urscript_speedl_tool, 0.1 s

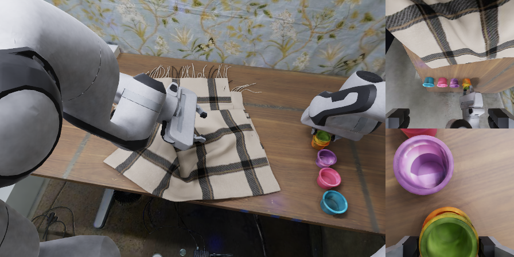R 487 745 534, -3 100 0, -91 -2 41, 55. L 30 591 457, 85 53 -7, 8 0 100, 78. Camera 807, 0 80 60, 100 0 0

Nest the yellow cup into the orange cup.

speedl(in_tool([0.003, -0.002, 0.023, 0.00, 0.00, 0.00]), a=5) # right
rq_move(89) # right
speedl(in_tool([0.000, 0.000, 0.000, 0.00, 0.00, 0.00]), a=5) # left
rq_move(1) # left
